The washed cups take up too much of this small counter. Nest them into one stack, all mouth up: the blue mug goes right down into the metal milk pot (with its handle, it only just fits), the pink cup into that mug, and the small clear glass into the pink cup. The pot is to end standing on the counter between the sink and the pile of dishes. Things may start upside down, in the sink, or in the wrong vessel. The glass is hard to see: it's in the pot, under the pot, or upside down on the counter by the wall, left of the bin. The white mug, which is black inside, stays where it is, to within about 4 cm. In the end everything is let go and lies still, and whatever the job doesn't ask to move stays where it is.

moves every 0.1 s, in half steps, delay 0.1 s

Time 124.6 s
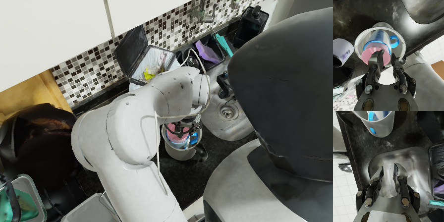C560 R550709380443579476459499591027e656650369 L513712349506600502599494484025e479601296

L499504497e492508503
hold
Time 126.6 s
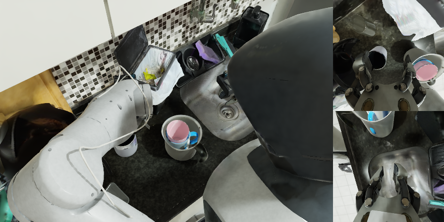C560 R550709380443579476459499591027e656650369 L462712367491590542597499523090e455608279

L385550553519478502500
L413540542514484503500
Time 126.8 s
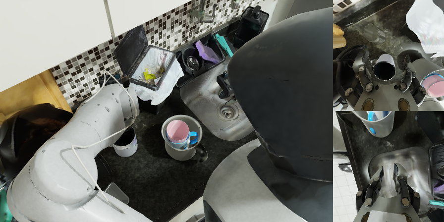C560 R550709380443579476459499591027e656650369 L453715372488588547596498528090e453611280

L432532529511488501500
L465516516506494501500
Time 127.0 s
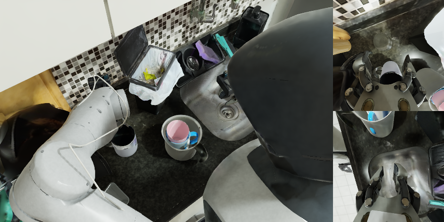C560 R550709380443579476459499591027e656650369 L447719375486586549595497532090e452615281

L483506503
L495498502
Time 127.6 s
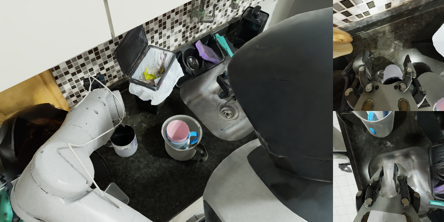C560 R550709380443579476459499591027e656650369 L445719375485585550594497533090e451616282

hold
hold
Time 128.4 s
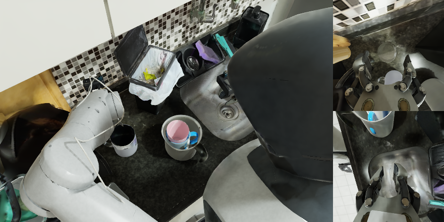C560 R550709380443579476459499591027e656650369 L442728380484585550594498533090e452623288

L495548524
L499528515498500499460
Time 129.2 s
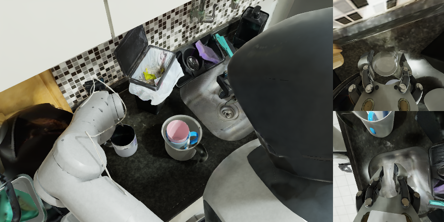C560 R550709380443579476459499591027e656650369 L441734383484586549594498533067e453629292

hold
hold
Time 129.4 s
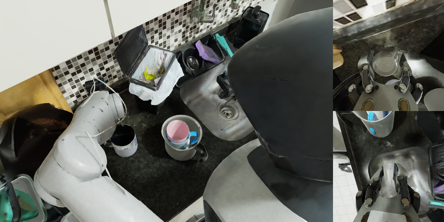C560 R550709380443579476459499591027e656650369 L442734383484586549594498533067e453628292

hold
R482486491493502514500 L500474500
R464472483487504531500 L500450500
R447460472480508550500 L498416504503500499490
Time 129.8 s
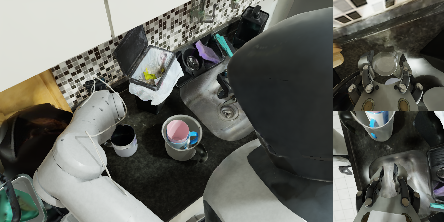C560 R546705379434571473461499592027e657651368 L442731383485586549594498533067e453626290

R433450463474508563500 L501400503
R430448457469508567500 L530398488510500480490
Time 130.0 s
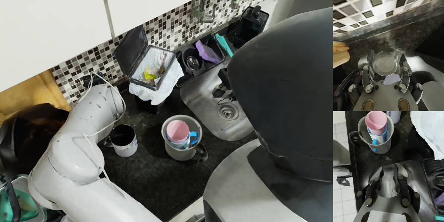C560 R538699376419550470464497593027e659652367 L442722383485586549594497533067e453621287

R428448456469508567500 L561404474517500461490
R431452455470506566500 L585412459520500445490
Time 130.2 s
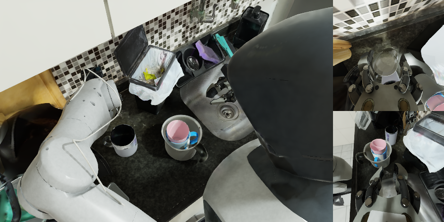C560 R531692373407523470469498595027e658653367 L449713380497585553593483533067e450617279

R430454452471504564500 L601412453524500436490
R444468459476504550500 L606418447526498433490e449532382
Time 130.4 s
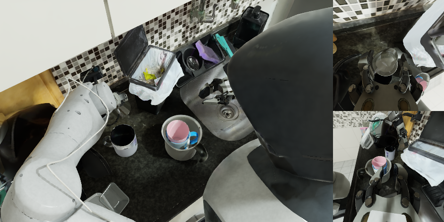C560 R524686370404496472472500596027e653654371 L460704376516578560586459531067e445617268

R454480462482502538500e446538538 L609424446526498433490e457548388
R476494477490500520500e471530519 L617434443526500428490
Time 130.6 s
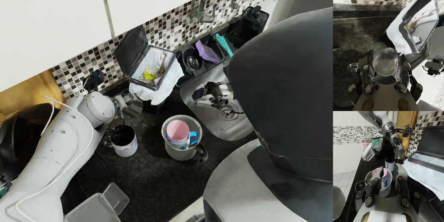C560 R519683366405480474473501596027e649657375 L472697371533566567573437527067e441621257

R492504489496498505500 L617444441527500426490
L611460441523500429490
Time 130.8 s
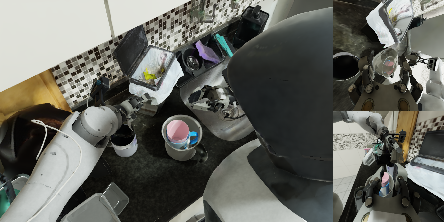C560 R519684365406478474473503596027e647659376 L485690365549547573553417519067e438627248

L608470442522500433490
L584480454516500448490
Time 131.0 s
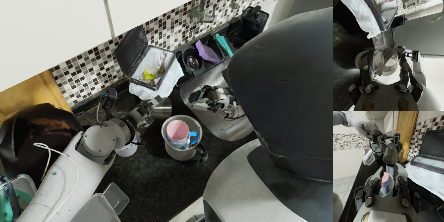C560 R519684365406478474473503596027e647659376 L497686360558527577531405511067e437633243

L562488464510500461490
L528494483505500480490
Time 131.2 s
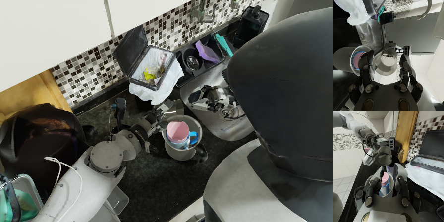C560 R519684365406478474472503596027e647659376 L504684357561515578517402506067e436636242

L511502492
hold
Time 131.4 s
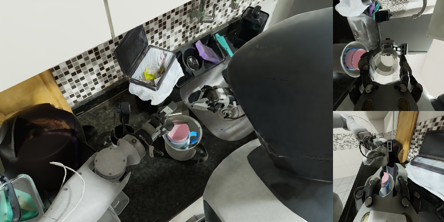C560 R518684365406478474472503596027e647659376 L505685356562514577515401506067e436637242

hold
R482498491495498497500
R465494485491496496500
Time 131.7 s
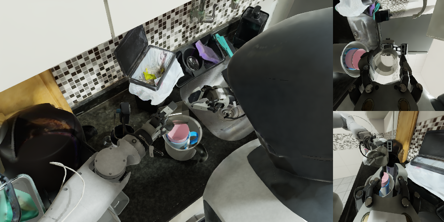C560 R516684364406479474472506596027e645659378 L505685356562514577515401506067e436637242

R452488479495496497500
R446488478
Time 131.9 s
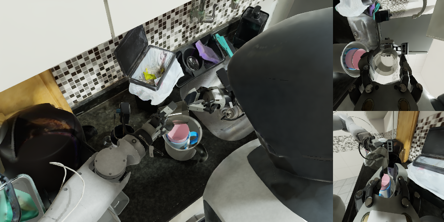C560 R511683363406479474472508596027e641659380 L505685356562514577515401506067e436637242

R466492483501498503473
R489496490499498502473
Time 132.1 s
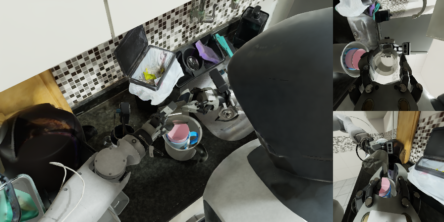C560 R508682361406478473471507595015e639660381 L505684356562514577514401506067e436637242

R500500500500500500486
hold
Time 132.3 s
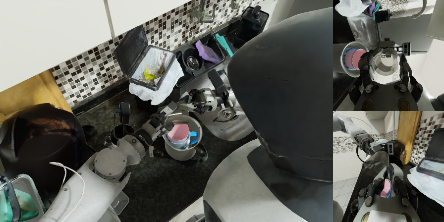C560 R508682361406478473470507595005e638660381 L505684356562514577514401506067e436637242

hold
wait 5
L499500502500500500516
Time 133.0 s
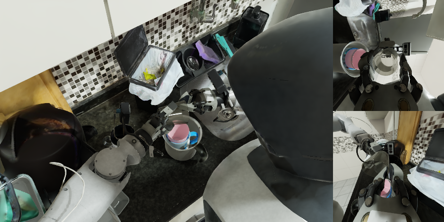C560 R508682361406478473470507595005e638660381 L505684356562514577514401506067e436637242

L499500502500500500516
L500500500500500500514
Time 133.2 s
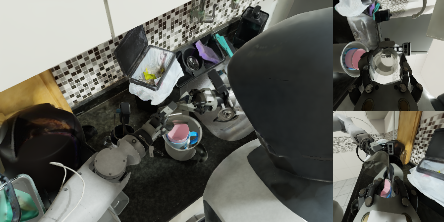C560 R508682361406479473471507595004e638660381 L505684356562514577514401506078e436637242

hold
hold
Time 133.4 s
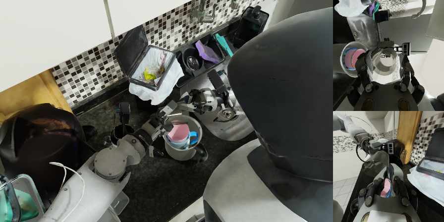C560 R508682361406479473471507595004e638660381 L505684356562514577514401506081e436637242

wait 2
L485498481
L470494465
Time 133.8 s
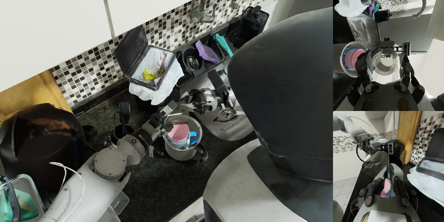C560 R508682361406479473471507595004e638660381 L505684354563514577514401506081e437637239

R498502499506500483496 L450490447
R496504498512500466496 L441488434
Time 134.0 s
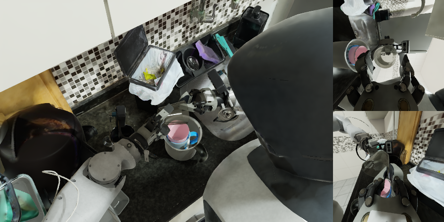C560 R508684361405489472472508596004e640658381 L499683347563514576515401506081e439639229

R497494496522498451496 L437464438
R497492496528498438496 L439442443
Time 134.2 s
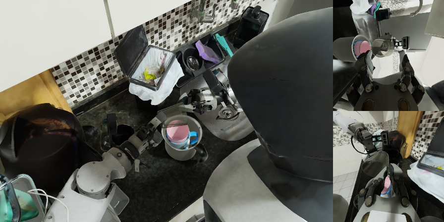C560 R508685361404505472472508596004e641654380 L494681342563515576515401507081e441641221

R497482496531498435496 L436408453
R495484493531496435496e451450523 L435390460
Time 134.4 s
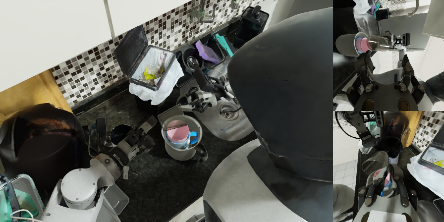C560 R508686361409533474474506596004e640649381 L488673336563515576514401508081e445644212

R492484489531494435496e418444531 L427396458506496501500
R491488491531494433496 L422414451506496501500
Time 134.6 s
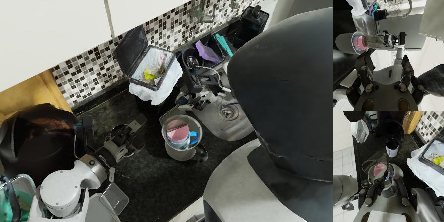C560 R508685360421557477474503597004e632643384 L482663332563514576514401507081e449647206

R490488493531494431496 L431442460
R486488493531494431496 L446462469
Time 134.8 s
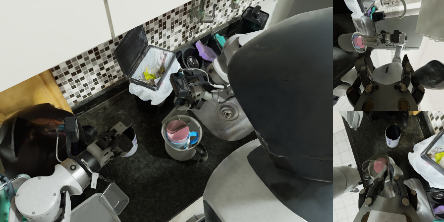C560 R508685360440578483473500596004e620635386 L475656327562513577514401506081e451649203

R486492493531494433496e338424486 L472484484
R486494493531496433496e338430463 L488494497
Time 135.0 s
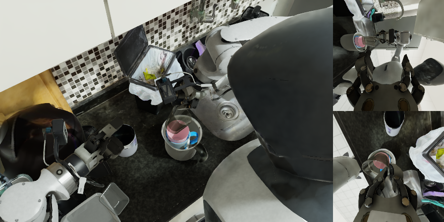C560 R507685360468594493471497596004e600625384 L471654325562513578514401505081e452650202

R487496489524496445496
R488498492521496457497
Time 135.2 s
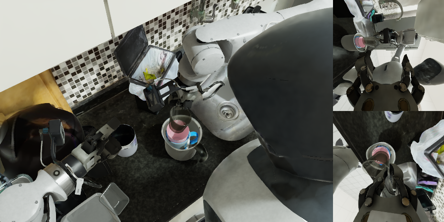C560 R506685359482598499469495595004e591621381 L471654325562513578514401505081e452650202

R495500497511498477497
R495500497503500493497e480480481
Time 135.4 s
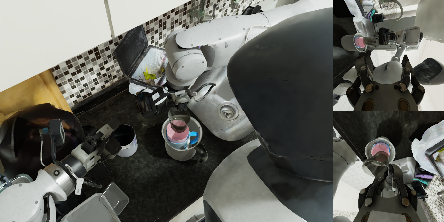C560 R505685358492600504468494595004e584619378 L471654325562513578514401505081e452650202

Re498484490
R500498504
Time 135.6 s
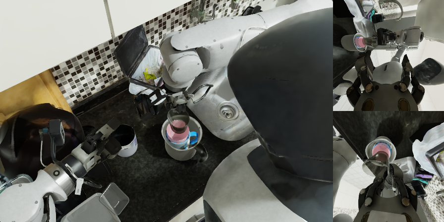C560 R505685358493600504468494595004e583617376 L471654325562513578514401505081e452650201

hold
hold
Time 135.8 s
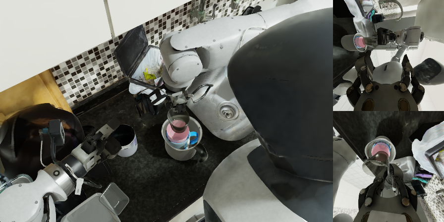C560 R505685358493600504469494595004e583617376 L471654325562513578514401505081e452650201

hold
R502522501
R504542500502500496497
R506566496e485500495
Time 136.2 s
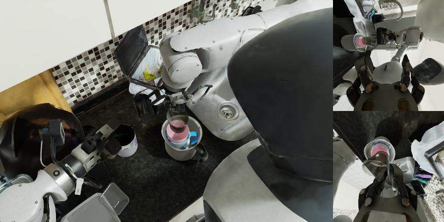C560 R505688359493600505469493595004e582618376 L471654325562513578514401505081e452650201

R502576496e484500492
R506570501
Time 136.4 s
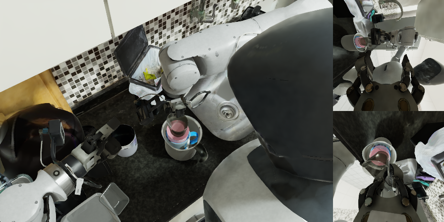C560 R505697358493600505469494595004e580618376 L471654325562513578514401505081e452650201

R506562501
R505544498
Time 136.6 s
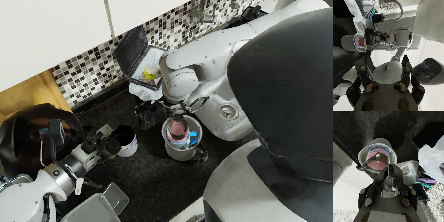C560 R505703359494600505469493595004e579620376 L471654325562513578514401505081e452650201

R504526497e489492490
R501512498501500498514e492486489
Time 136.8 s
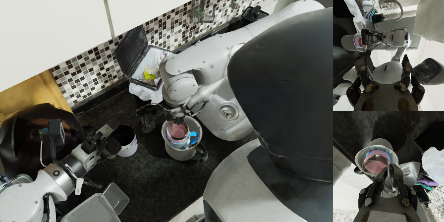C560 R505705358494600504469495595004e579620376 L471654325562513578514401505081e452650201

R501502503503500499512
R502502501500500500509
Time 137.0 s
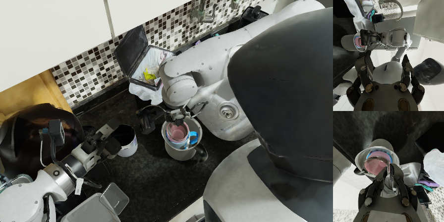C560 R505705358494600505468494595014e578619375 L471654325562513578514401505081e452650201

hold
hold
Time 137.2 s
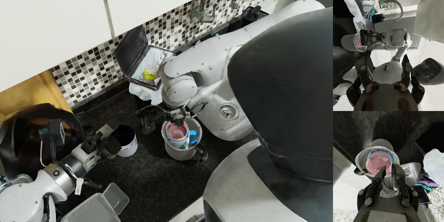C560 R505705358494600505468494595014e578619375 L471654325562513578514401505081e452650201

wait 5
R502478501
R502454501
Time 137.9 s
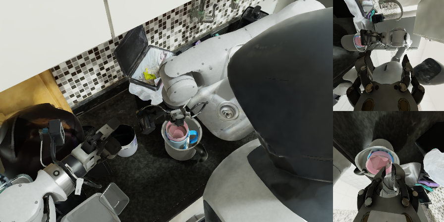C560 R506704358495600505468494595015e579618375 L471654325562513578514401505081e452650201

R496422500500500500521
R493404501501500503521e515450474
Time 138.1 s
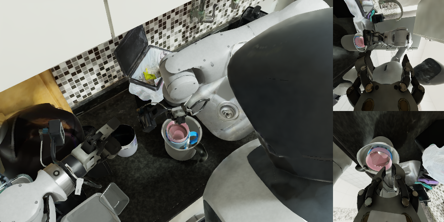C560 R506695358496600504468495595028e580614373 L471654325562513578514401505081e452650201

R491412500500500504527e514448471
R494426504503500504516
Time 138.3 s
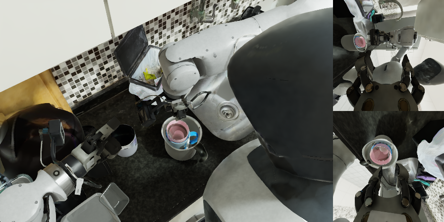C560 R506689358495600504468495595040e582611372 L471654325562513578514401505081e452650201

R495460502502500501509
R495484497
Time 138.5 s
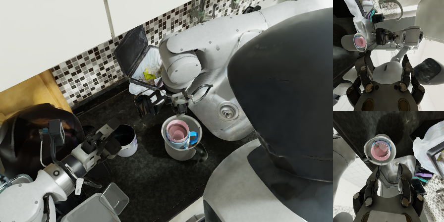C560 R506684359494600505468494595049e582609370 L471654325562513578514401505081e452650201

R497496496
R497496496
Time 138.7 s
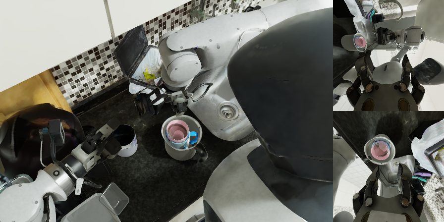C560 R505684359495600505468494595049e582608370 L471654325562513578514401505081e452650201

R497496496
R497498496
R497498496
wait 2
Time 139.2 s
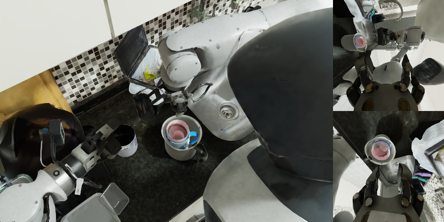C560 R505684358494600505468494595049e582608370 L471654325562513578514401505081e452650201

hold
hold
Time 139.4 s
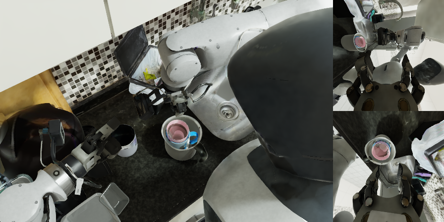C560 R505684358494600505468494595049e582608370 L471654325562513578514401505081e452650201

hold
hold
